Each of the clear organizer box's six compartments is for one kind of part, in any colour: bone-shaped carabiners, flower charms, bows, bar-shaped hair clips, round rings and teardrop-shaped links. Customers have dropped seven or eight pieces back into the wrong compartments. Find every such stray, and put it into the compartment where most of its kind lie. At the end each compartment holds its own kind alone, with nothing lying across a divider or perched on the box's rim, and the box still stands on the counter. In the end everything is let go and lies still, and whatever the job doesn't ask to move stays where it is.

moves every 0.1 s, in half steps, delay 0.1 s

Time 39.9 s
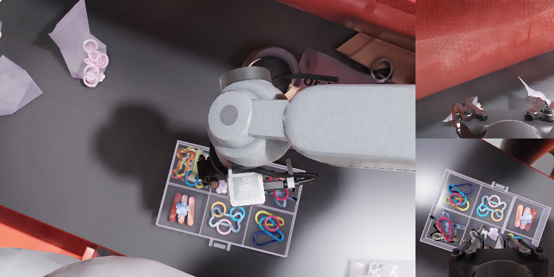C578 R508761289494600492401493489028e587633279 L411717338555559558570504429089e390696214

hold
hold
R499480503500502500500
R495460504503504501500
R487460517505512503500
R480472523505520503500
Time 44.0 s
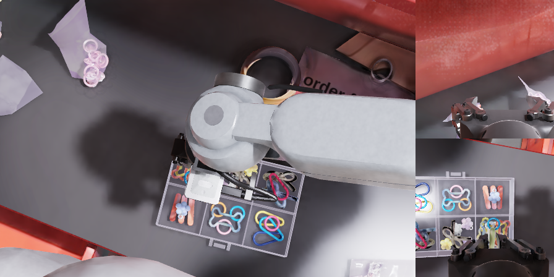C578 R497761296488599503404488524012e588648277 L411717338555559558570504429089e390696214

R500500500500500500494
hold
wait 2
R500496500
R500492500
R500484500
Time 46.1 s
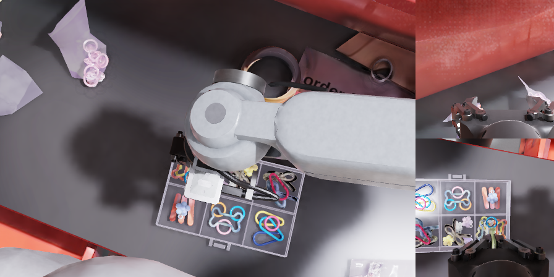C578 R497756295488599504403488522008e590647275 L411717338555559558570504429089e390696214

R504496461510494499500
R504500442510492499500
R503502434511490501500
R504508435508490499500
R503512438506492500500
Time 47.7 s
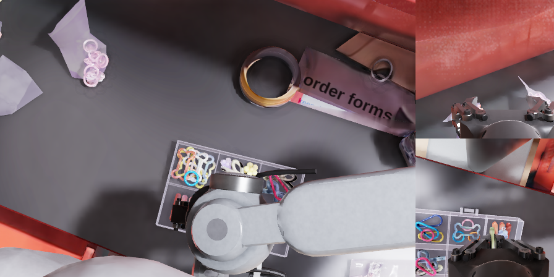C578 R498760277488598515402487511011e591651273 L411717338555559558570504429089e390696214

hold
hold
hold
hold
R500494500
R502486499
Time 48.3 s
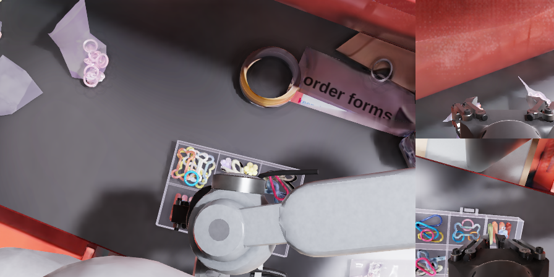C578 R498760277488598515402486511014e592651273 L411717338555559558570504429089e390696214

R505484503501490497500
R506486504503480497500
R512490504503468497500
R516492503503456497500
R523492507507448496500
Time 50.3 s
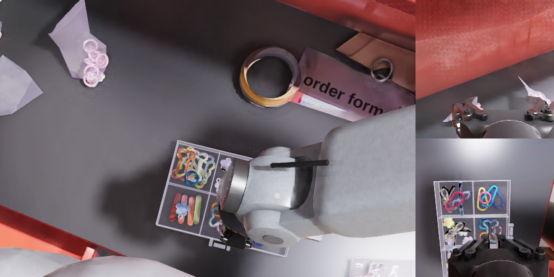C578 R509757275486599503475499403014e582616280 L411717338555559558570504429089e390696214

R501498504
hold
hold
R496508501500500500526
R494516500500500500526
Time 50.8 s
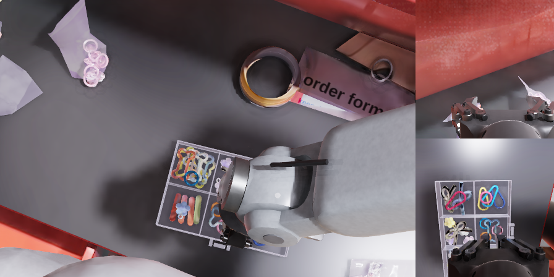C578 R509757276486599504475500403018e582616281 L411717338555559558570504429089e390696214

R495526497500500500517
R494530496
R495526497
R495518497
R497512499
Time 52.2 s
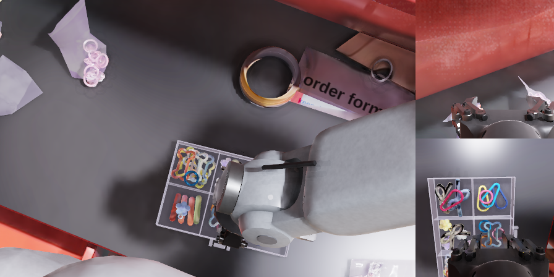C578 R508764276486599504475500403039e580621283 L411717338555559558570504429089e390696214

R499500498500500500484
R500500500500500500490
R500500500500500500494
R500500500500500500494
R500500500500500500494
R500494500500500500504
R500490500
R500480500
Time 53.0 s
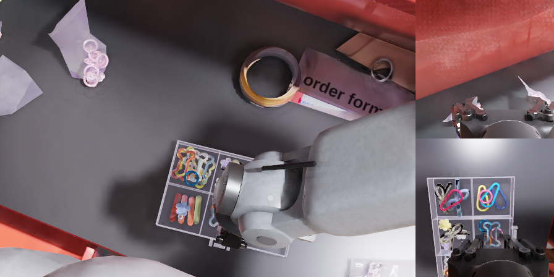C578 R508763275486599504475500403030e580621283 L411717338555559558570504429089e390696214

R501470502
R499472504
R499476504
R499486504
R499492503
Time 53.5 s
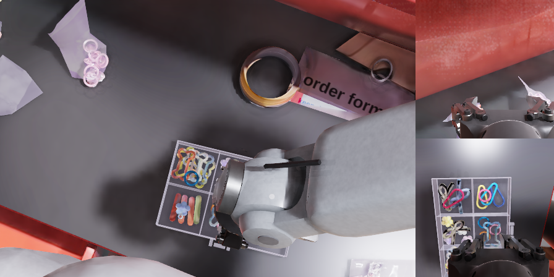C578 R508758275486599504475500403030e580617282 L411717338555559558570504429089e390696214

R501496502
R501496502
R501496504
R501496504
hold
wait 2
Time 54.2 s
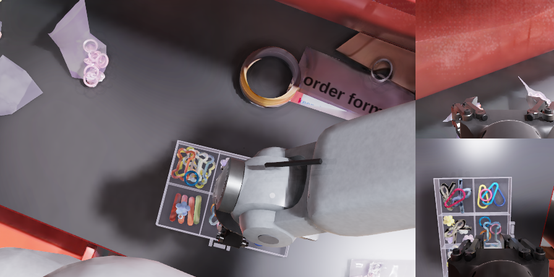C578 R508758276486599504475500403030e581616281 L411717338555559558570504429089e390696214

hold
R495496510501500504500
R489490518503500508500
R474492555505502515500
R463496584504502520500
R462500601506502519500
R459504600506502519500
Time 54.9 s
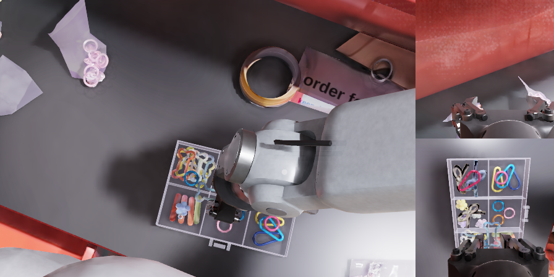C578 R502756287475597506475499403030e583616280 L411717338555559558570504429089e390696214

R473512564504500513500e514538497
R488516534502500506500e518542496
R492514509
R494508508
R497506503
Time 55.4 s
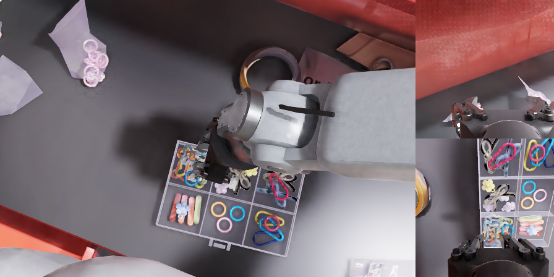C578 R497758299467594508475499403030e585622280 L411717338555559558570504429089e390696214

R498504501e506510498
R497502499e506510498
hold
hold
R499504498
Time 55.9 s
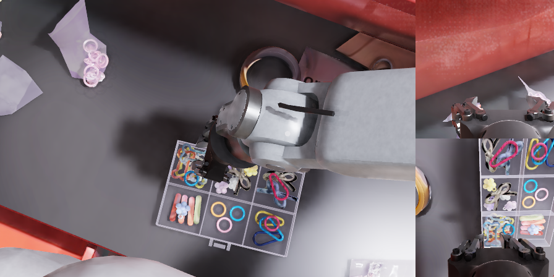C578 R496758299467594508475499403030e585623280 L411717338555559558570504429089e390696214

hold
hold
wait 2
R500500500502500499514
R500500500502500499507
R501500496
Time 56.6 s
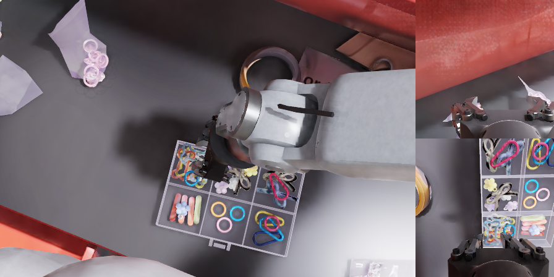C578 R496759299467594509475500403036e585623280 L411717338555559558570504429089e390696214

hold
hold
hold
R500494500498502501500
R500488500
R499486498494516500500
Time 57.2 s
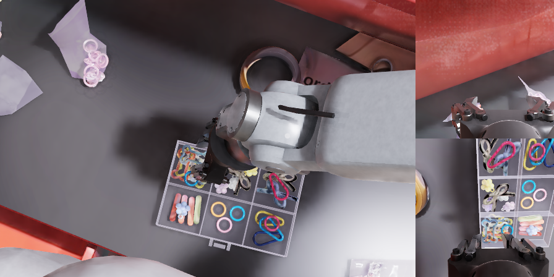C578 R497758298467594507474499403037e586624279 L411717338555559558570504429089e390696214

R499486496489528499500
R495490491483538499500
R493494485478546497500
R491496486476554497500e497512503
R491496486476558497500e492506507
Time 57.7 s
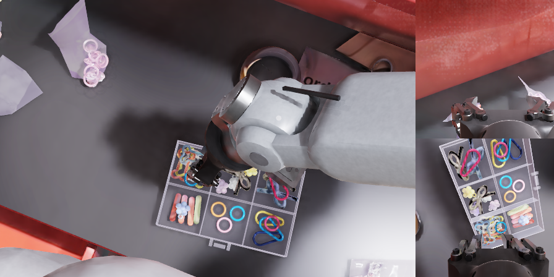C578 R497756296472596503444486419037e588627278 L411717338555559558570504429089e390696214

R494498489475556496500
R492498488476554497500
R493502492478548499500
R494502496480544498500
R496504501487532498500
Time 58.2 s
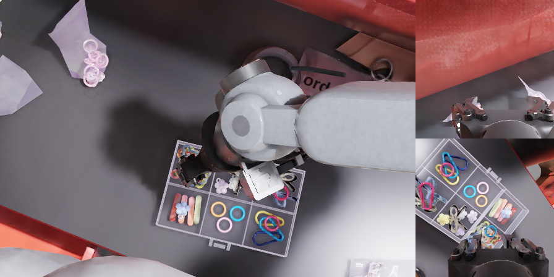C578 R496756292475597494412474460037e588629278 L411717338555559558570504429089e390696214

R496504501491520499500
R497502503496510499500
R497500505
R497500503
hold
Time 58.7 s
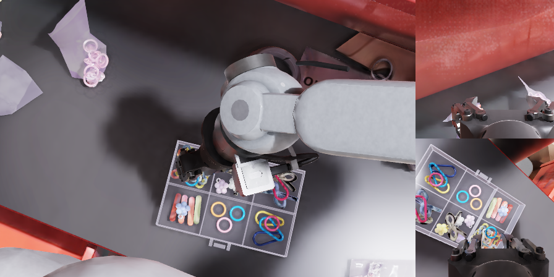C578 R496757292475596492407473473037e588631279 L411717338555559558570504429089e390696214

R497500503
R497498503
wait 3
R500506500503508495495
R497514499504518492495
R492518490499510496500
R492520490e503534497
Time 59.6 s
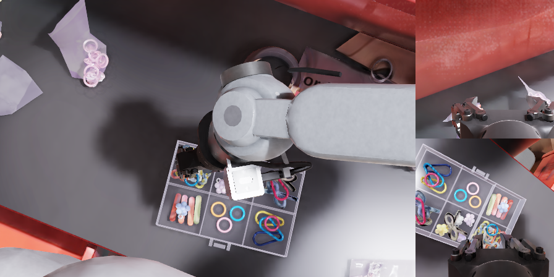C578 R496759292477597496405477480033e587632279 L411717338555559558570504429089e390696214

R497516497e508536493
R496512495
R499508498
R502504499
R502504499
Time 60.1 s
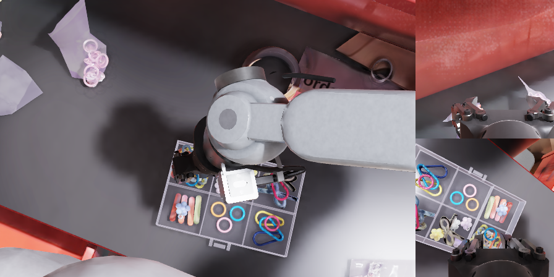C578 R495761292477597495405477481033e587638279 L411717338555559558570504429089e390696214

R502504499e508514493
R502504499e508514493
R502504499
R504504499
R504504499
R504504499
R504504499
R504504499500500500484
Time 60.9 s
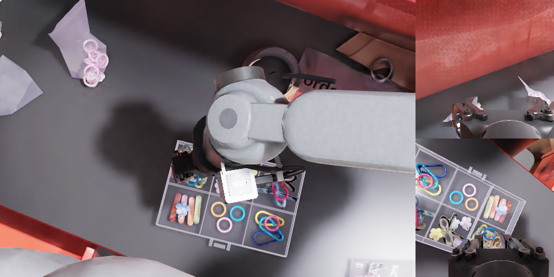C578 R494761292477597495405477481032e588639278 L411717338555559558570504429089e390696214

R504504499500500500484
R503502497500500500490
R503502497500500500495
R501502497500500500494
R501502497500500500494
R501498497500500500505
R502494499
R502484499
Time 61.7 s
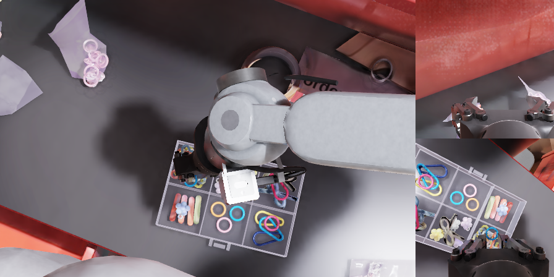C578 R495762291477597495405476481023e588639278 L411717338555559558570504429089e390696214

R501476502
R497476503e510500492
R497478505e510504492
R494486502
R496492501
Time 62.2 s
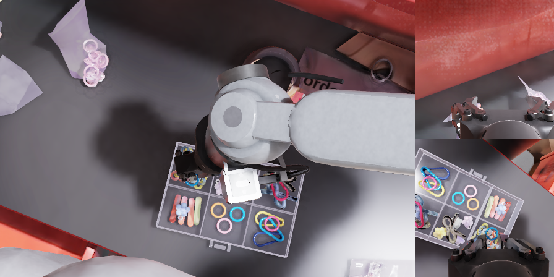C578 R495758291477597495405477481023e590638277 L411717338555559558570504429089e390696214

R496494501
R498496501
R496496501
R499496503
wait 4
R503496497499500496500
R506492492500500494500
R515492480499498492500
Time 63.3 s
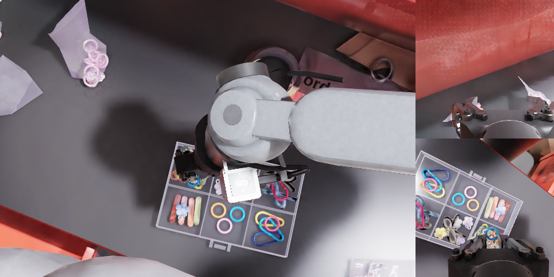C578 R496757291479598495404478481023e590638277 L411717338555559558570504429089e390696214

R527496466498498488500
R540500455499498484500
R545504445497498484500e511502490
R542510448497498486500e513512489
R535516453497500491500
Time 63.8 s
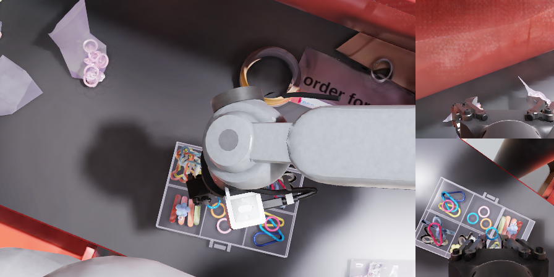C578 R504756282491599493403490480023e590636277 L411717338555559558570504429089e390696214

R521526468497500492500
R513534483
R505528490
R504518492
R501510497
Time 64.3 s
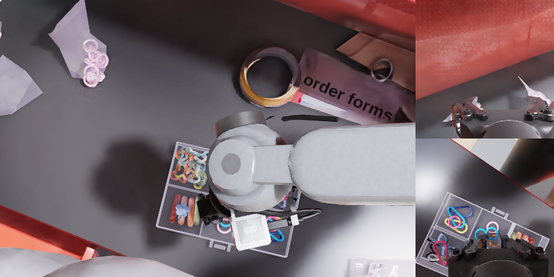C578 R508762276495600492402494480023e591639276 L411717338555559558570504429089e390696214

R501506497e503512497
R501504497
hold
hold
hold
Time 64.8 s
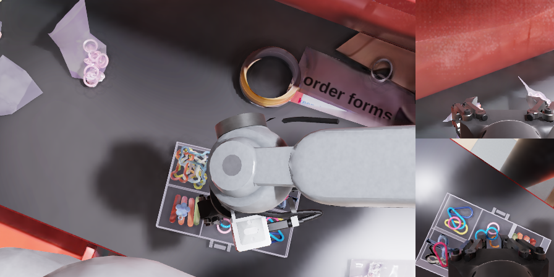C578 R508762276495600492402494480023e591641275 L411717338555559558570504429089e390696214

R499502498500500500514
R500502500500500500510
R500500500500500500506
hold
hold
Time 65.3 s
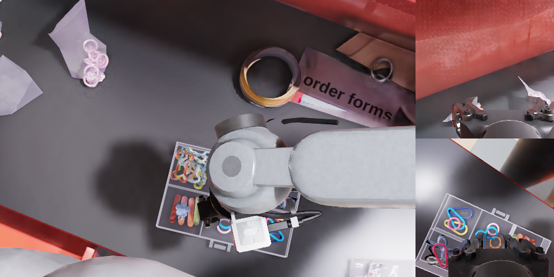C578 R508762276495600492402494480032e592640275 L411717338555559558570504429089e390696214

hold
R504484501500504500500
R508466499500506500500
R524468503503520497500
R539478502505534496500
R553488495504544494500
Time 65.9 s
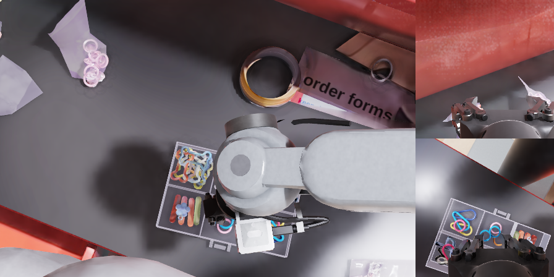C578 R513757275496600494400495494032e596638271 L411717338555559558570504429089e390696214

R563492494506550494500
R558498491504548494500
R553502487503548495500
R532506489501536496500
R518508490499522498500
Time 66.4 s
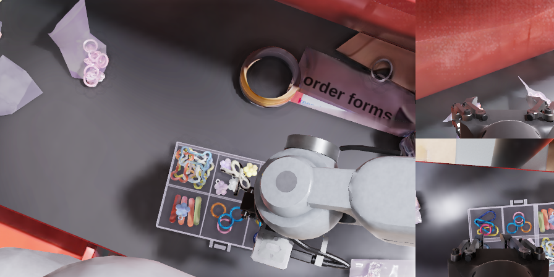C578 R525756275500600500405500532032e605638262 L411717338555559558570504429089e390696214

R507504496500510500500
R501500496
hold
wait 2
R499508498
R500516500
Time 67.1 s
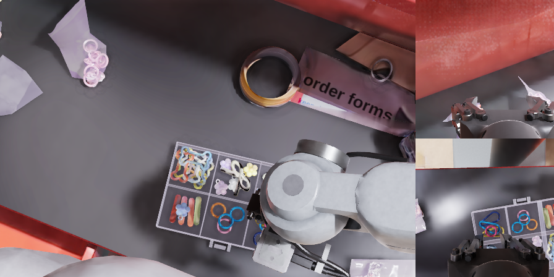C578 R526757274500600500408500539032e606640260 L411717338555559558570504429089e390696214

R502524499
R502526499
R501520497
R501516497
R502510499
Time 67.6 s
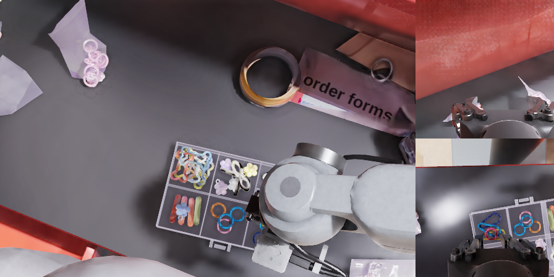C578 R526762274500600500408500539032e606642260 L411717338555559558570504429089e390696214

R502506499
R503504501
hold
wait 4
R500500500501500497484
R500500500501500497484
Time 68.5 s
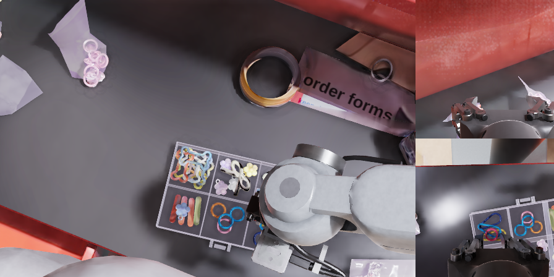C578 R527763274500600500408500539030e605643260 L411717338555559558570504429089e390696214

R499500496500500500490
R499500498500500500494
R499500498500500500494
R499500498500500500494
R499496498500500500504
R500492500
R501484502
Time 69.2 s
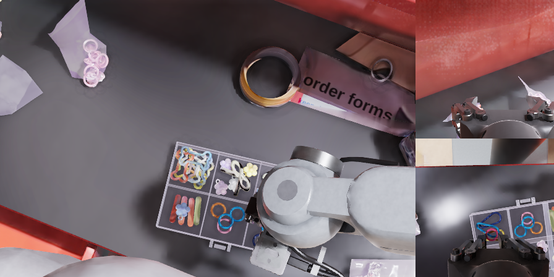C578 R526763273501600500408500538023e605643261 L411717338555559558570504429089e390696214

R502476506
R501476508
R499478509
R498486507
R499492509
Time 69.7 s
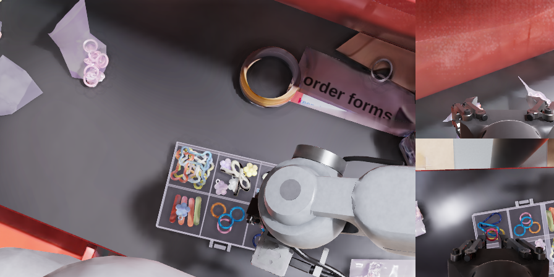C578 R526759273501600500408501539023e606641260 L411717338555559558570504429089e390696214

R500496506
R500496506
R500496506
R500496506
R499498504
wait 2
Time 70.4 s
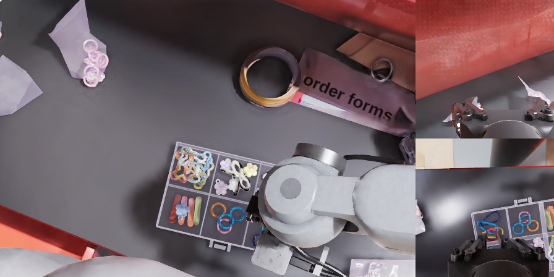C578 R526758273501600500408500539023e605640261 L411717338555559558570504429089e390696214

hold
R496494501500492500500
R492490503502486499500
R476492504504472499500
R461496503504462499500
R446500503506458500500
R440502503506454500500
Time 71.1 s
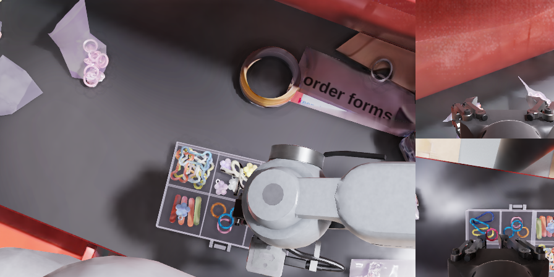C578 R519757275500600504401500514023e600639267 L411717338555559558570504429089e390696214

R442508498504458499500
R450512502506464498500
R468522500504476499500
R484528495500488500500
R494524494
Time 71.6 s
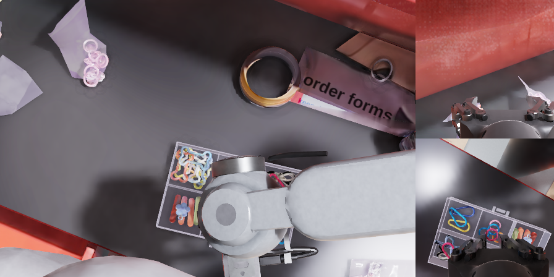C578 R509759276500600508401500489023e590640276 L411717338555559558570504429089e390696214

R496516495
R497510497e503518495
R499506496e504516494
R499504496
hold
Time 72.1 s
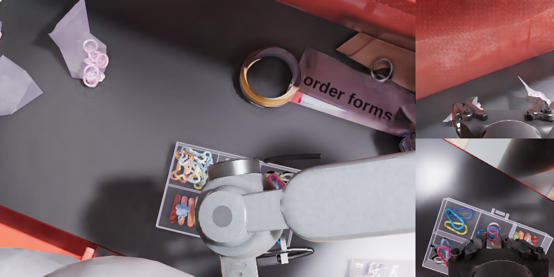C578 R509762275500600507401501487023e590643276 L411717338555559558570504429089e390696214

hold
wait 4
R500500500500500500514
R500500500500500500509
R500500500500500500505
hold
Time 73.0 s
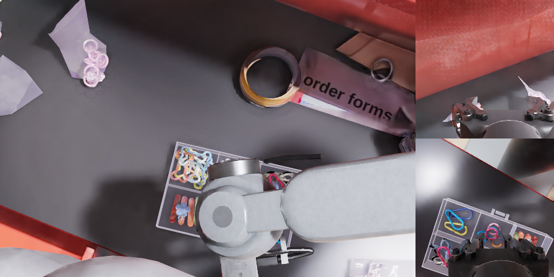C578 R509762275500600507401500487032e590642276 L411717338555559558570504429089e390696214

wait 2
R505480503
R509462503500496500500
R529462518499488498500
R547474527499484496500
R566484539498482494500
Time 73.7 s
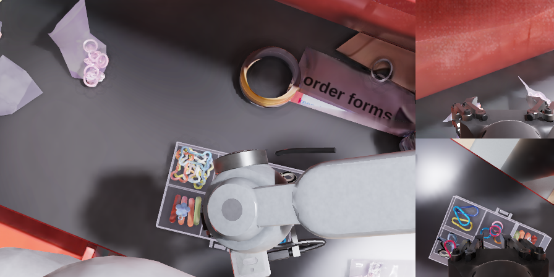C578 R513756277500600505402501479032e594636274 L411717338555559558570504429089e390696214

R577492542497478492500
R575494542499480492500
R564496535497480492500
R542498524498486494500
R527498516501492496500
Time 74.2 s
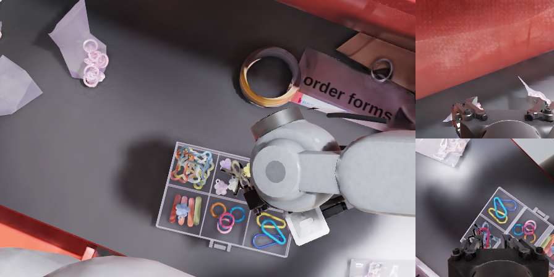C578 R527755284504600502408504461032e599628269 L411717338555559558570504429089e390696214

R512500504
R505500503e495488504
Re495488504
hold
hold
